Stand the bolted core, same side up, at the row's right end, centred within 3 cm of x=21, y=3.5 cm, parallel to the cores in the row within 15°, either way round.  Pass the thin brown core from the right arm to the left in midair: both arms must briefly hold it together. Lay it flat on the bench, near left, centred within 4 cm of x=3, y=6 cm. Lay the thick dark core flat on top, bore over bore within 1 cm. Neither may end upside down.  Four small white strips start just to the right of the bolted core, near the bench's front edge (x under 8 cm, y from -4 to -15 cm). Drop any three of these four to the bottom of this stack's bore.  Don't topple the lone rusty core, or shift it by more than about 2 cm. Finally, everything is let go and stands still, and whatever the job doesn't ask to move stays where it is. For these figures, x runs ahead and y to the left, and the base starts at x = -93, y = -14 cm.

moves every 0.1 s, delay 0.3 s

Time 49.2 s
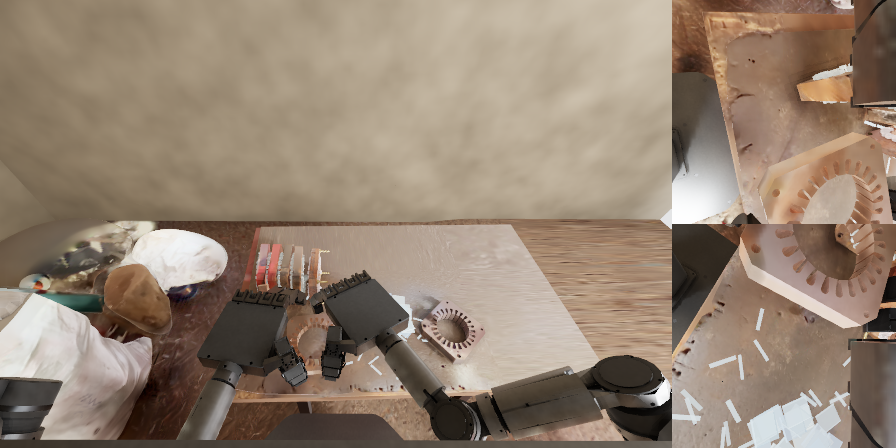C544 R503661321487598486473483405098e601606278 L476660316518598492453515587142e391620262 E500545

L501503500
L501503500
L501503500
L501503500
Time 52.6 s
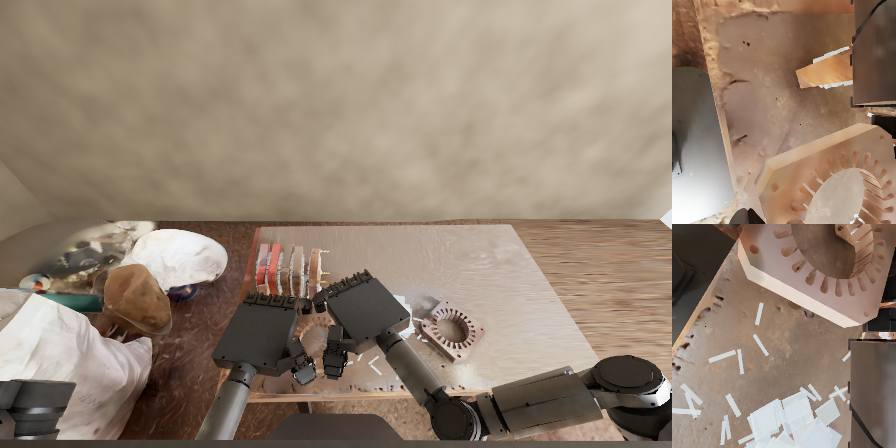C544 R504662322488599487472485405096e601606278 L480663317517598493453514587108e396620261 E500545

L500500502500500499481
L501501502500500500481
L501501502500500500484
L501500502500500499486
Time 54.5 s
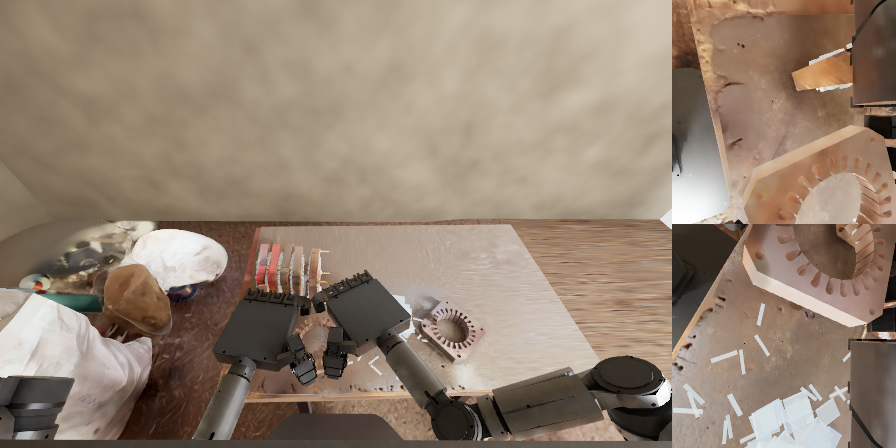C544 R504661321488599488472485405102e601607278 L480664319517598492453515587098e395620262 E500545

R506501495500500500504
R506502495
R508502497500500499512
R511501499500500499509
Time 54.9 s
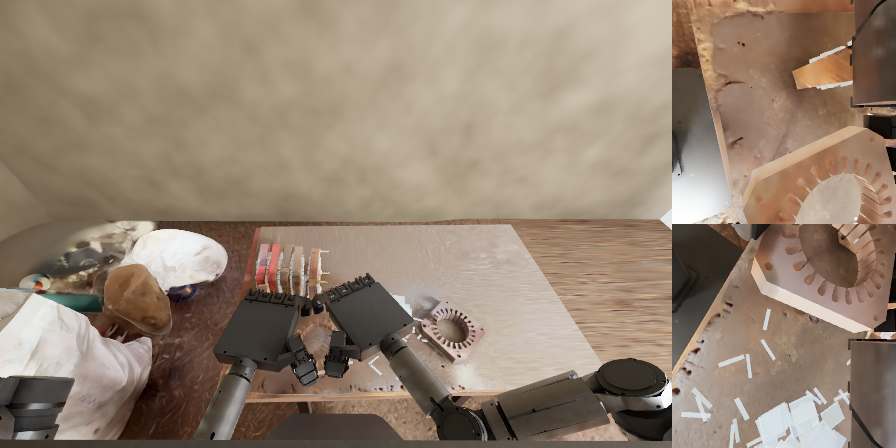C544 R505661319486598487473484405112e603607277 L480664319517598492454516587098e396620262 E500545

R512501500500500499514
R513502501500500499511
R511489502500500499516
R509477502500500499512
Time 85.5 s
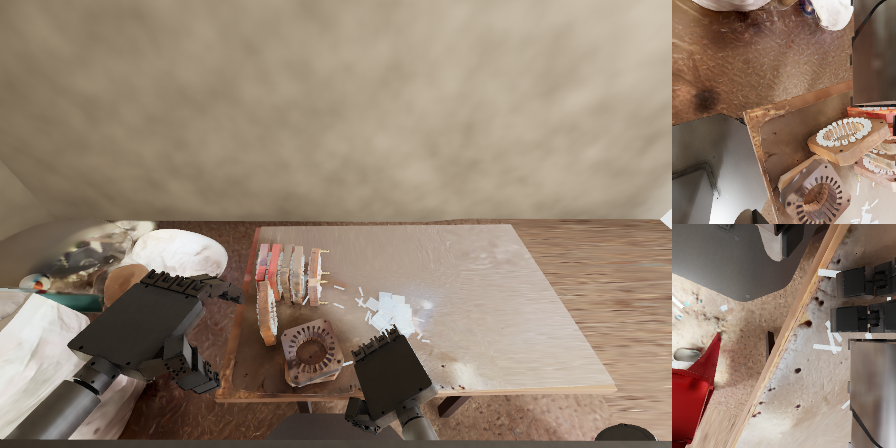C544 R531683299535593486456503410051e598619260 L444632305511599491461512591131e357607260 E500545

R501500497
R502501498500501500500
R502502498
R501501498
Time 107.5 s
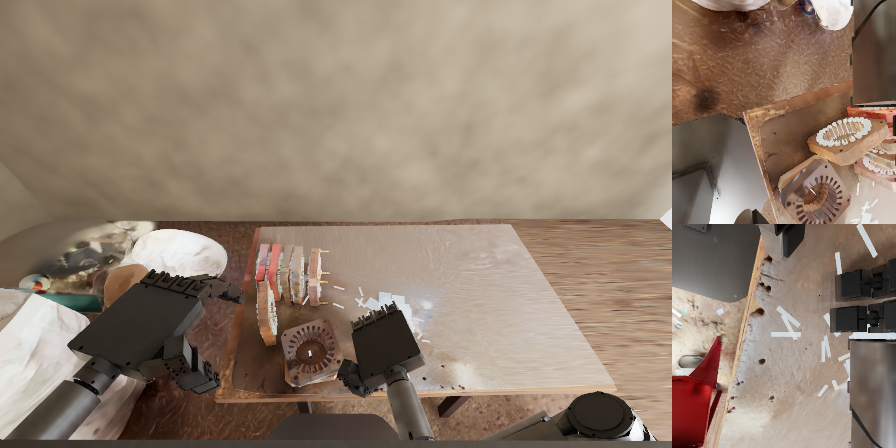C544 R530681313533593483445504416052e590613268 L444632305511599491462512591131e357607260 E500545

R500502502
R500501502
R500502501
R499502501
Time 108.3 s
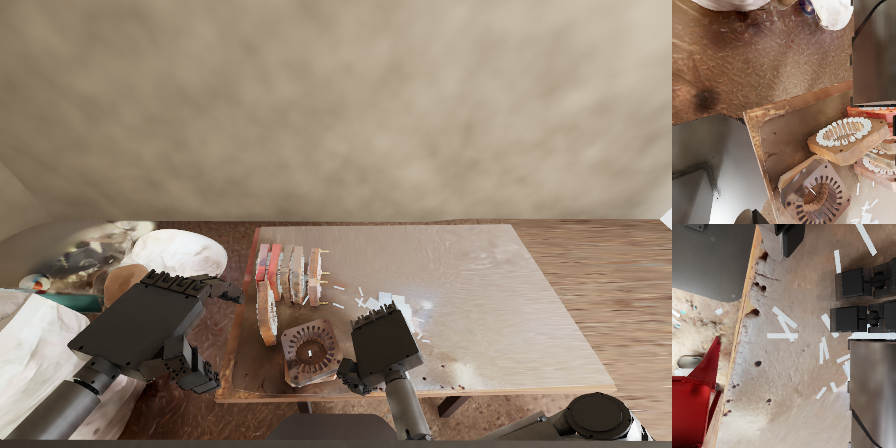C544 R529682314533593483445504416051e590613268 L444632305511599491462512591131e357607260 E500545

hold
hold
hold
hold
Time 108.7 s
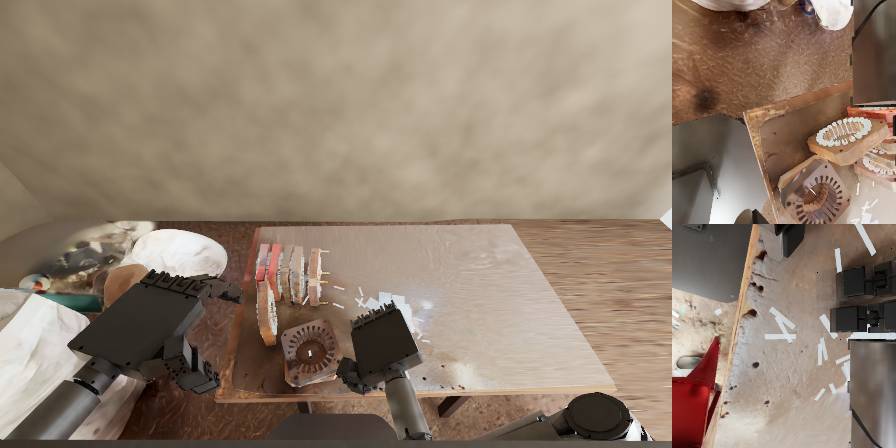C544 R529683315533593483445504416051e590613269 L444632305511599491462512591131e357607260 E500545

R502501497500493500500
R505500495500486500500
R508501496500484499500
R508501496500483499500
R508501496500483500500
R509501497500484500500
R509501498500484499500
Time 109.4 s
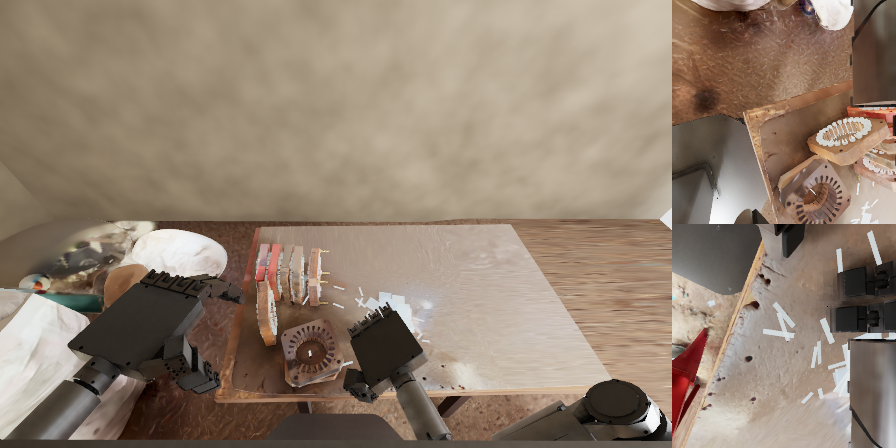C544 R530683312536593490463504407052e599611273 L444632305511599491462512591131e357607260 E500545

R508501498500483499500
R507501498500483500500
R508501498500483500500
R507500499500483499500
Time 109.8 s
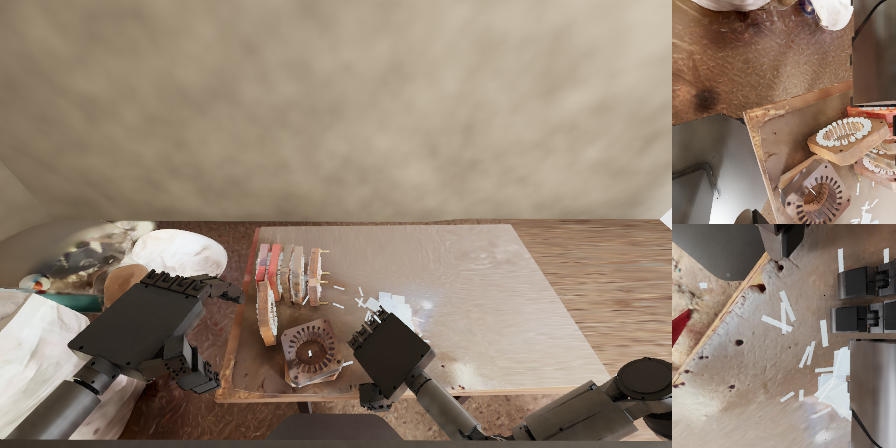C544 R533683310537593499488504401052e612606278 L444632305511599491462512591131e357607260 E500545

R507500499500484499500
R507500500501484499500e519487504
R506501500501484499500e517488503
R504501501500491500500
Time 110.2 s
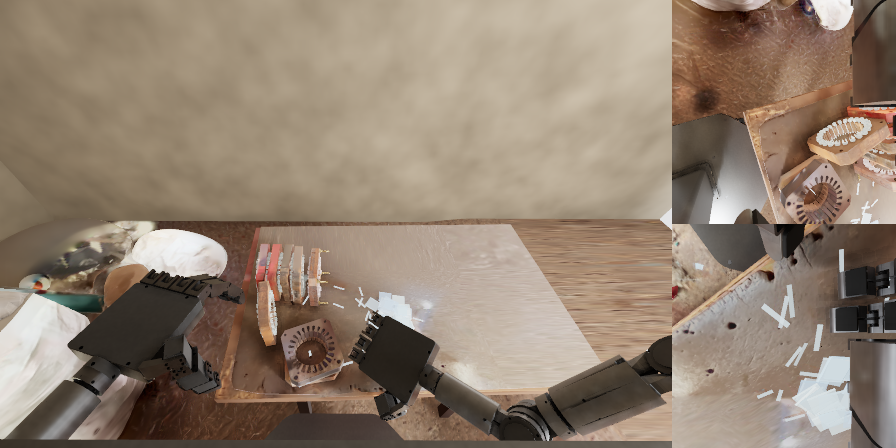C544 R535683309536593508514503401052e621599283 L444632305511599491462512591131e357607260 E500545

R504500502500490500500
R503500500500486500500
R504501502501491499500e506495500
R502500501502497499500e510506492
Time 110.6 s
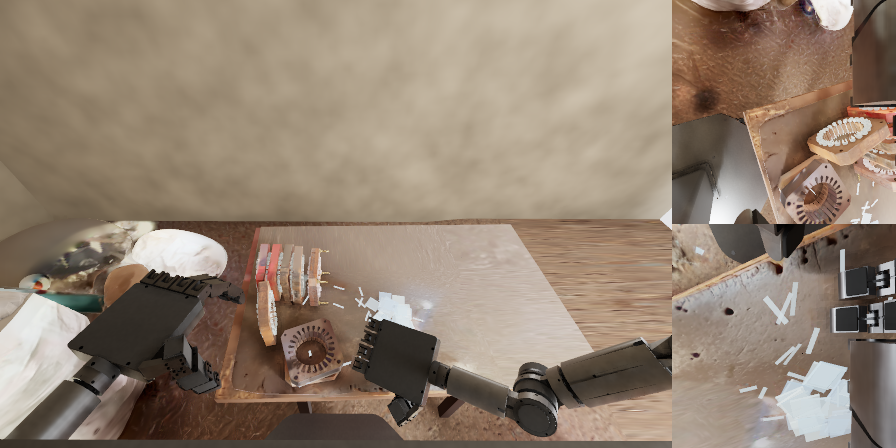C544 R536683307533593514533503406052e626594284 L444632305511599491462512591131e357607260 E500545

R501501498
R501501497
R501501497
R501500498e507507492
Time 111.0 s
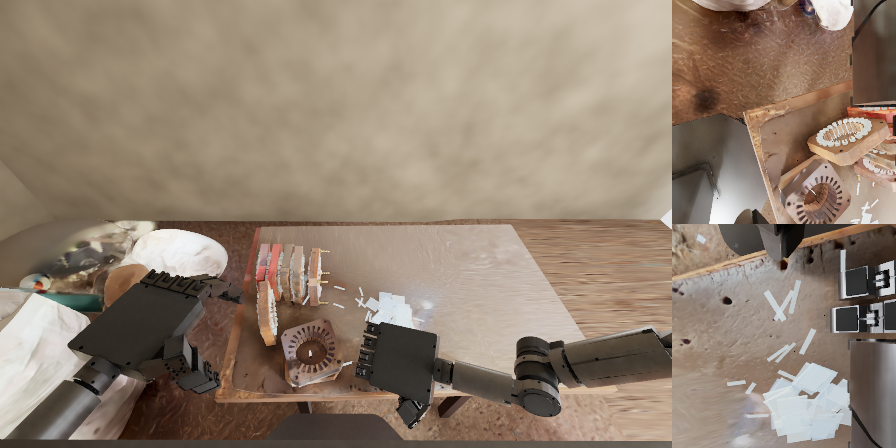C544 R537683308532593519543504410052e628592285 L444632305511599491462512591131e357607260 E500545

R501500498e508508490
R501501497
R500501497
R500501497
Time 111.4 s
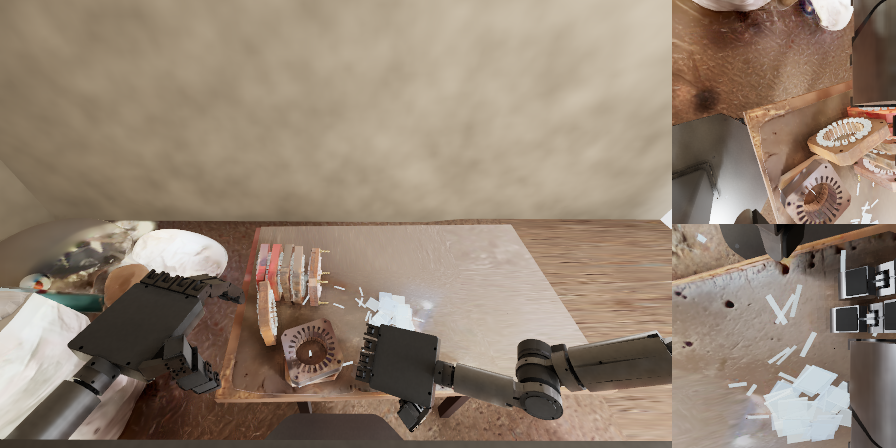C544 R537683307532593519543504410052e629594283 L444632305511599491462512591131e357607261 E500545

R501500498
R501500498
R501501498e505506492
R500501498e505507492
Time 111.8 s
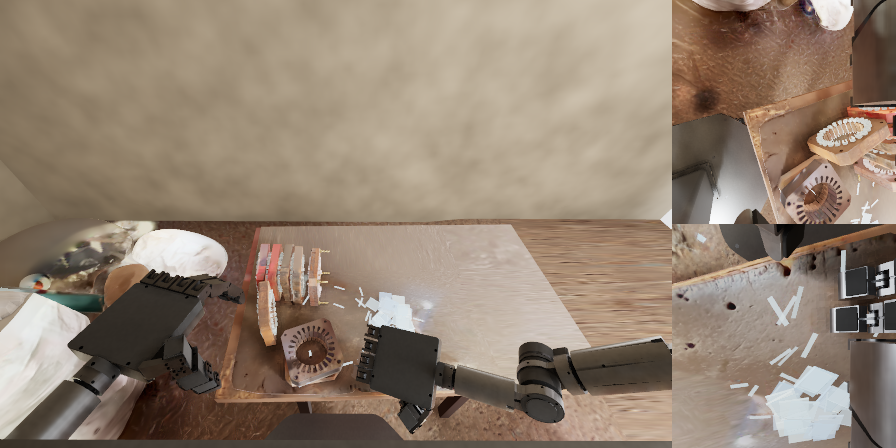C544 R537683306532592520543504410052e630595281 L444632305511599491462512591131e357607260 E500545

hold
hold
hold
hold
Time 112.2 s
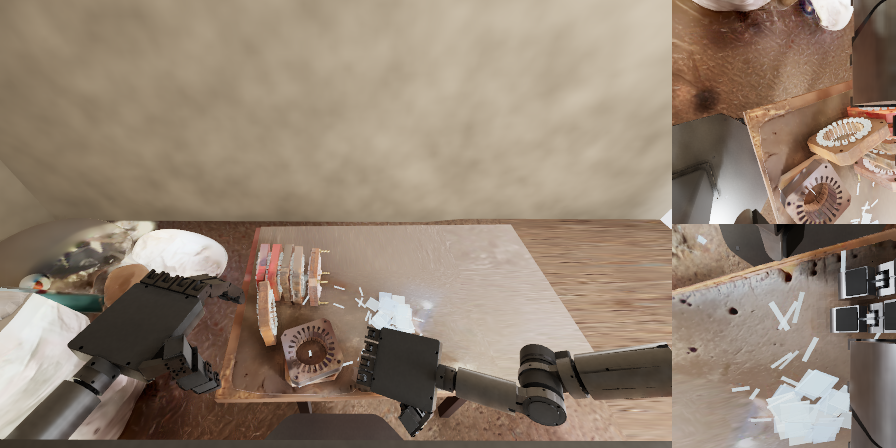C544 R537683305532593520543504410052e632596279 L444632305511599491462512591131e357607260 E500545

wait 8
R500495500
R500491500
R500484500
R500479500
R500484500
R500491500
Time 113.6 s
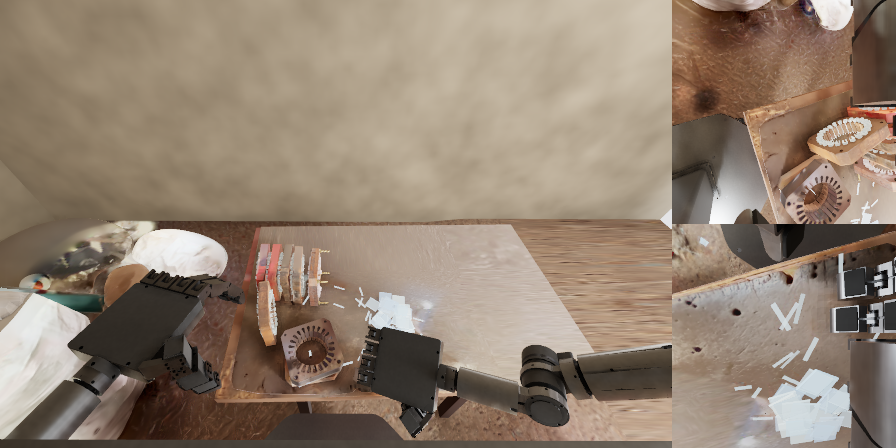C544 R538681304533593519543503410052e633596279 L444632305511599491462512591131e357607260 E500545

R500496500e504504494
Re502504495
hold
hold
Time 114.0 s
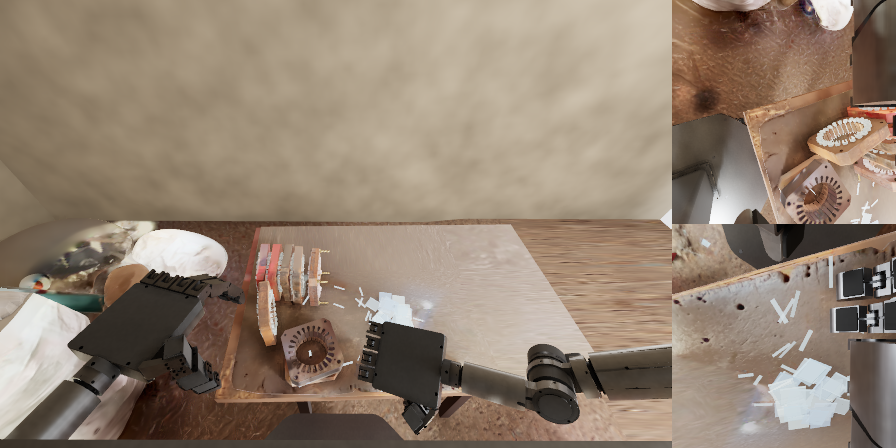C544 R538675305533593519543504410052e636595278 L444632305511599491462512591131e357607260 E500545

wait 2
R497499500e499501501
R490496498499501503500e496502502
R482492495499503507500e493503503
R477488493499504509500e489505504
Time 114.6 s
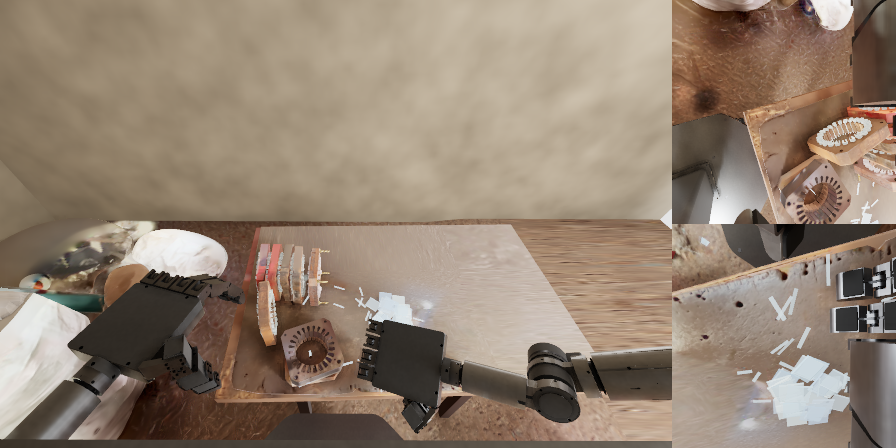C544 R537674305533593519543504410052e636595277 L444632305511599491462512591131e357607260 E500545

R474487492497506509500e486506504
R474487493497508509500e483507505
R477489494497510509500e480507505
R482494496496512507500e479508505
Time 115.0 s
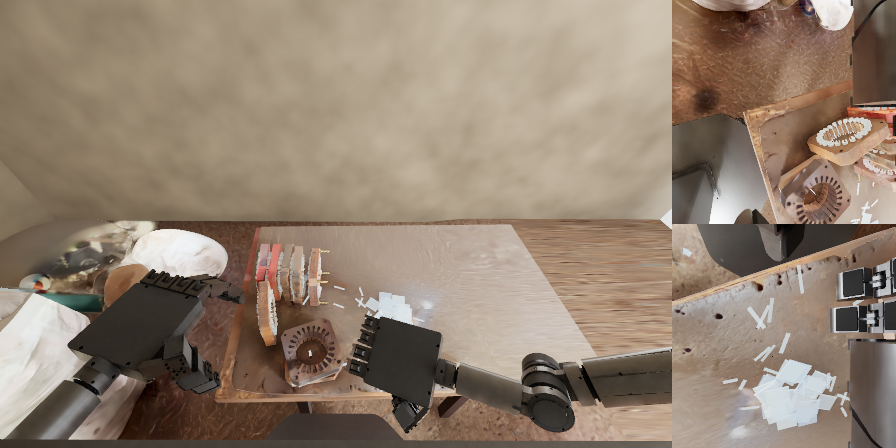C544 R530670304524596516537507407052e633597278 L444632305511599491462512591131e357607260 E500545

R490500497496514503500e477508504
R498505497497515500500e477508503
R505510497497514497500e477507502
R512514496497514494500e478506501
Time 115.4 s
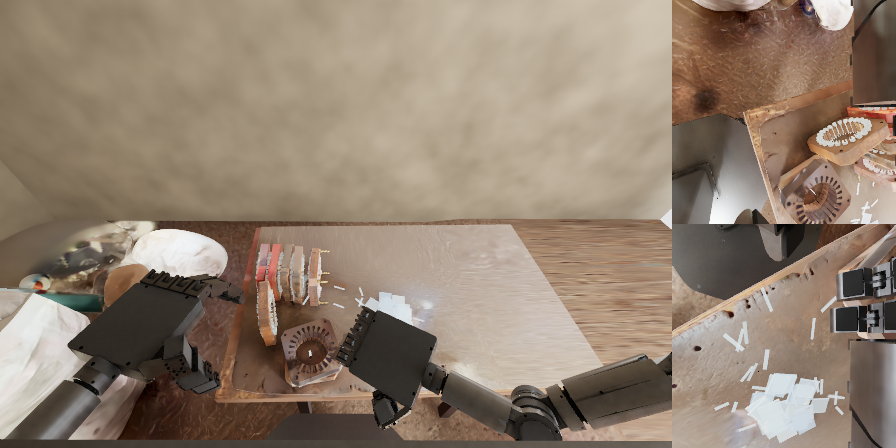C544 R522666303515598509520506402052e625600280 L444632305511599491462512591131e357607260 E500545

R518516496498514492500e479506501
R521516494499512491500e480505500
R522515494500509490500e483504500
R520512494500507491500e486503499
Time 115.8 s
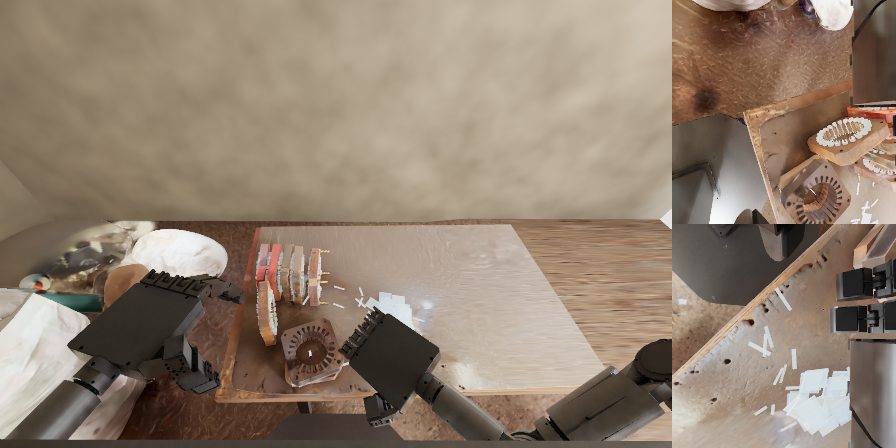C544 R526671303522597501497502400052e616602281 L444632305511599491462512591131e357607260 E500545

R515508496500506493500e490503499
R509505497500503496500e494502499
R503502498e498501500
hold
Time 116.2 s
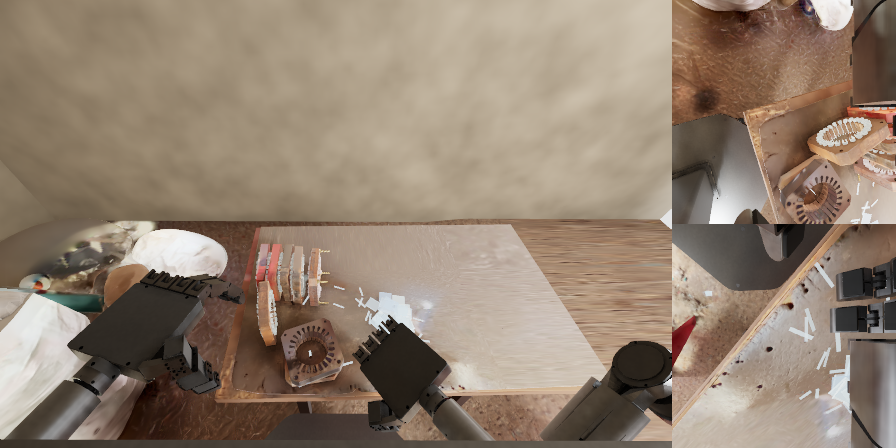C544 R535676301535594497484503401052e609604282 L444632305511599491462512591131e357607260 E500545

hold
hold
hold
R499501500
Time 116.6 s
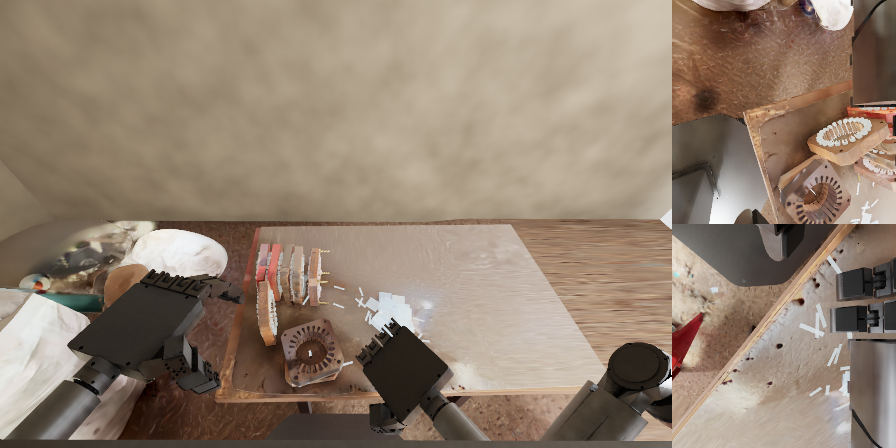C544 R536677300537593496483503402052e608604281 L444632305511599491462512591131e357607260 E500545

R498503500
R497503499
R498503499500501500500
R498503500
R498502500
R498502500
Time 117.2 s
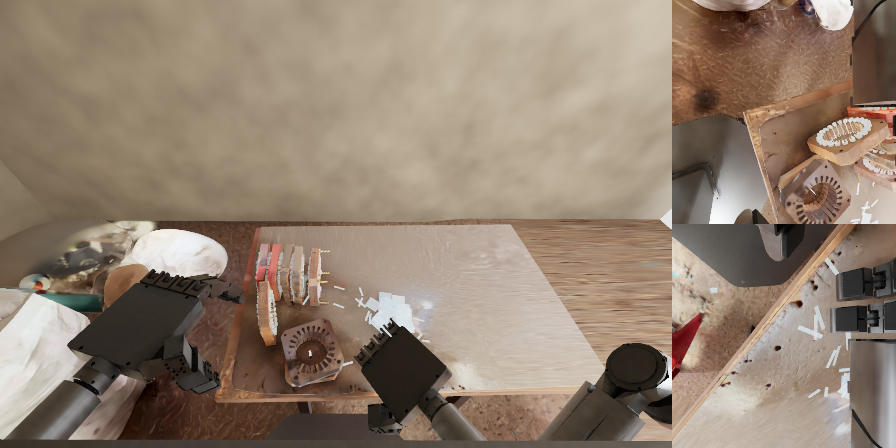C544 R535678300537593496482503402052e607604281 L444632305511599491462512591131e357607260 E500545

R499502500
R499502500
R499502500
R499502501
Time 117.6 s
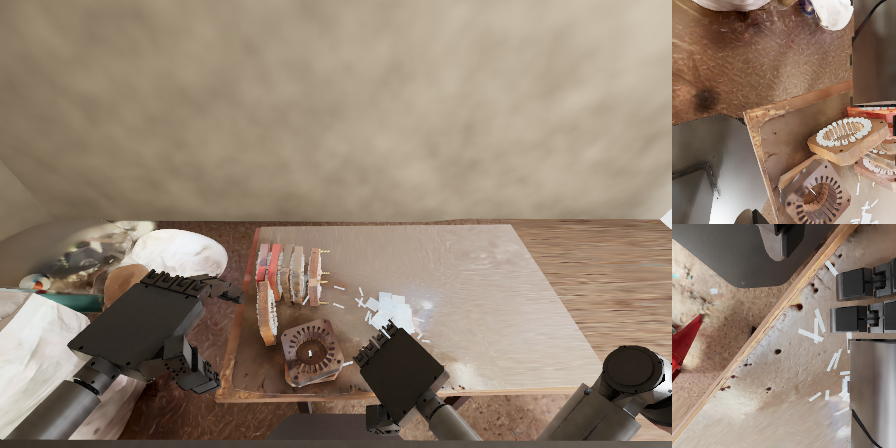C544 R535679300537593496482503402052e606605281 L444632305511599491462512591131e357607260 E500545

R500503501
R500503501
R499503501
R499503501
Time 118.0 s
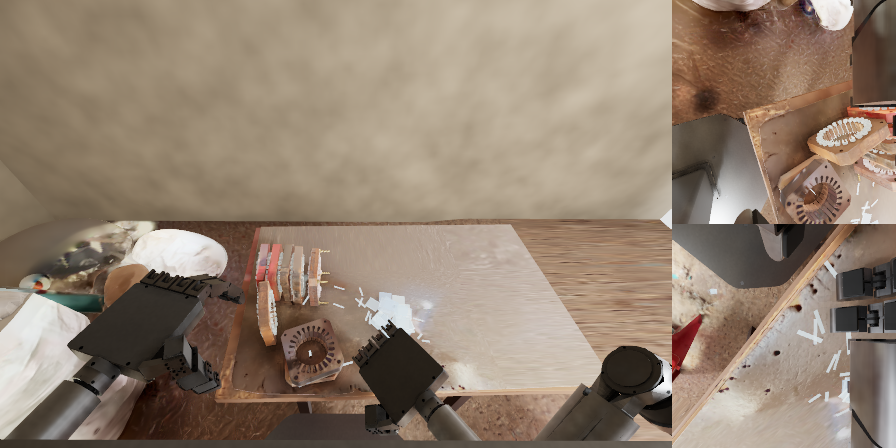C544 R534679300537593496482503402052e606605281 L444632305511599491462512591131e357607260 E500545

R499502501
R500502501
hold
hold
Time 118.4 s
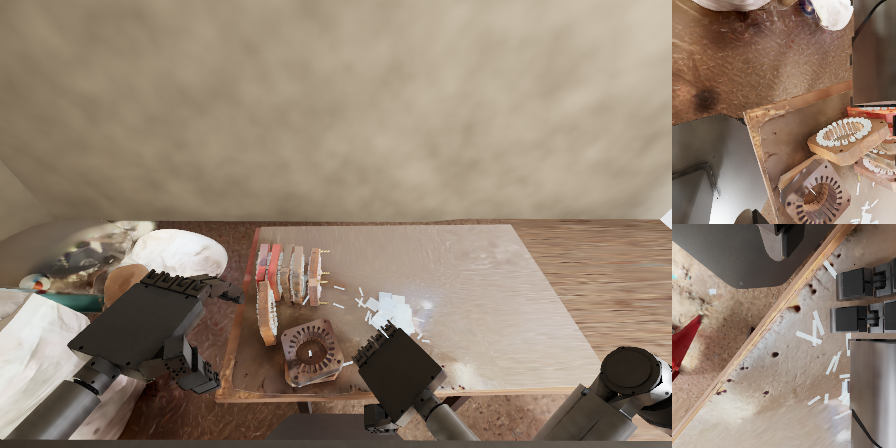C544 R534680300537593496482503402052e605605280 L444632305511599491462512591131e357607260 E500545

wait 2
R500501500501501499500
R499502501
R498503500
R500502501
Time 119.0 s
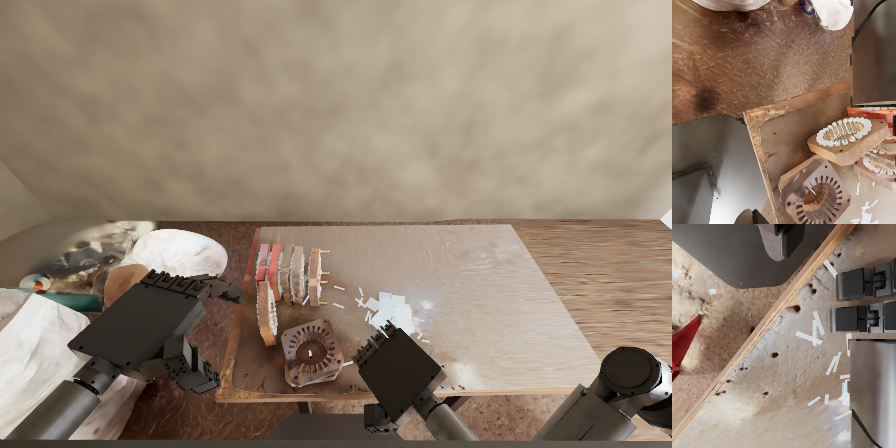C544 R534681300537593496481503402052e605605280 L444632305511599491462512591131e357607260 E500545

R500502500500501500500
R500502500
R500502501
R500503501
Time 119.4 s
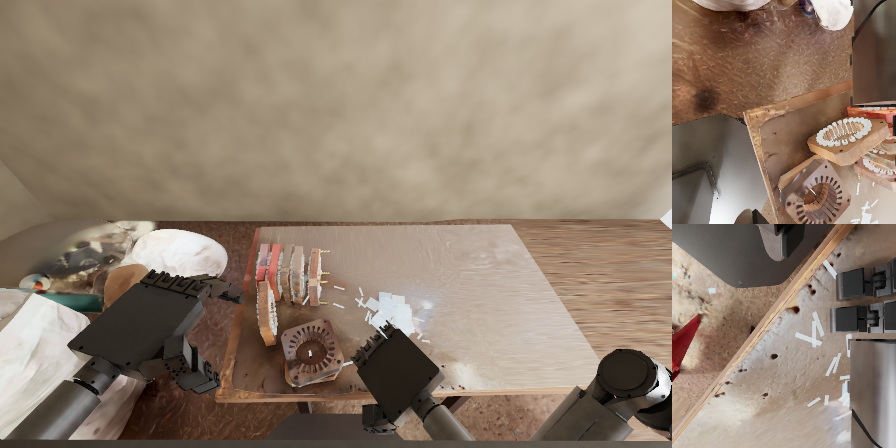C544 R534681301538593496481504402052e604606280 L444632305511599491462512591131e357607260 E500545

R499503501
hold
hold
hold
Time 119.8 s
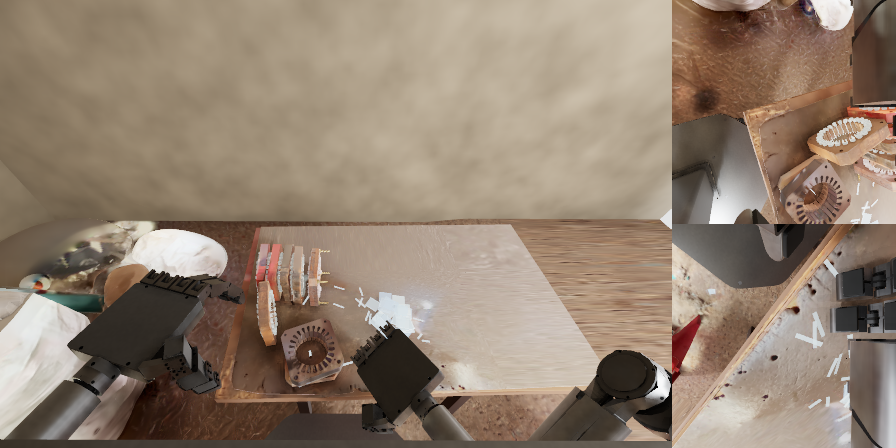C544 R534682301537593496480504402052e604606280 L444632305511599491462512591131e357607260 E500545

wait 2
R501501498500499500500
R501501497500497500500
R502500497500497499500
R502500497500497499500
R501501497
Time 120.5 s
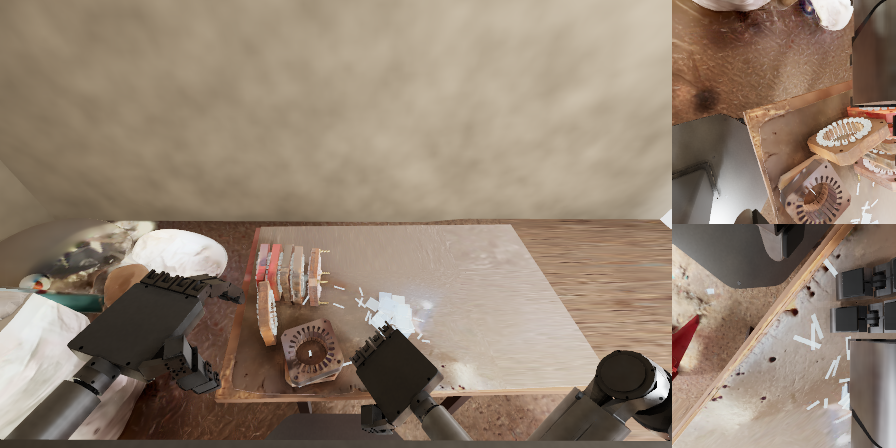C544 R533682301537593497482504402052e604606280 L444632305511599491462512591131e357607260 E500545

R502501498500498500500
R501500499
R501501499
R501501498501499500500
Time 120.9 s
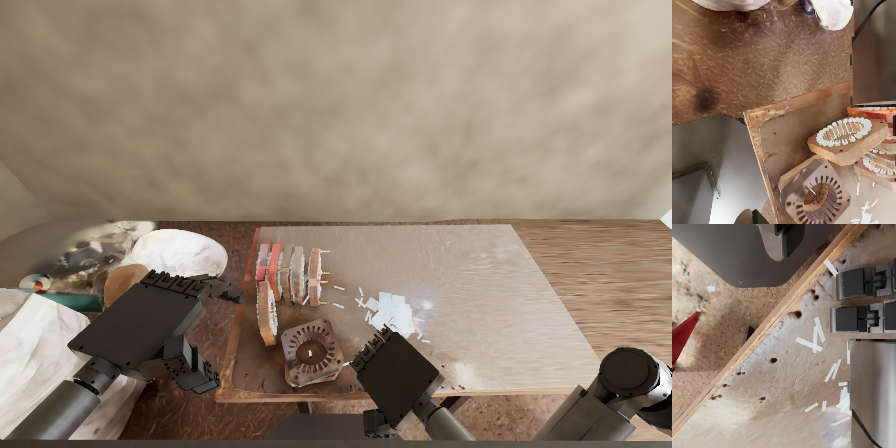C544 R534682299538593498486504401052e605605280 L444632305511599491462512591131e357607260 E500545

R501501497
R501500498500499500500
R501500498
R501501498500499499500
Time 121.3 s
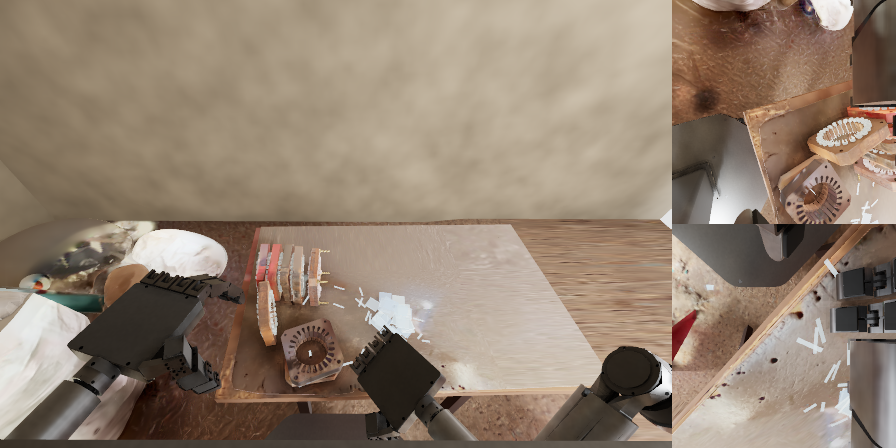C544 R534682299538593500488505401052e606605281 L444632305511599491462512591131e357607260 E500545

R501501498500498499500
R501500498
R501500498
hold
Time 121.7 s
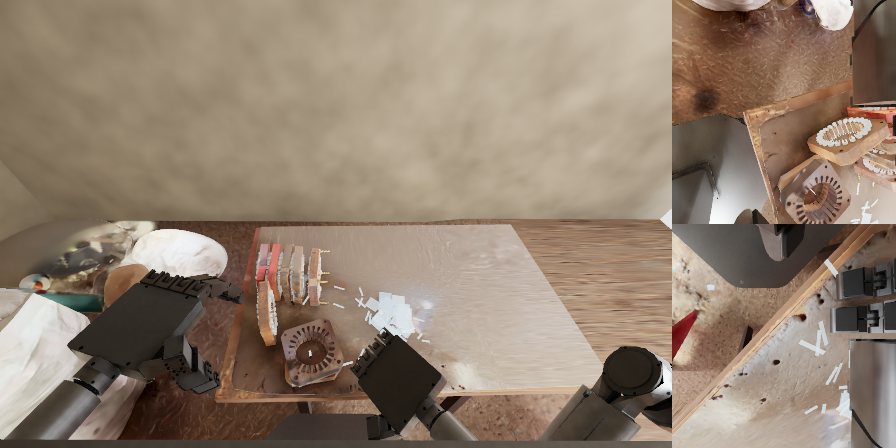C544 R534682297538593500490504401052e606605281 L444632305511599491462512591131e357607260 E500545

Re504503497
Re504502498
hold
hold
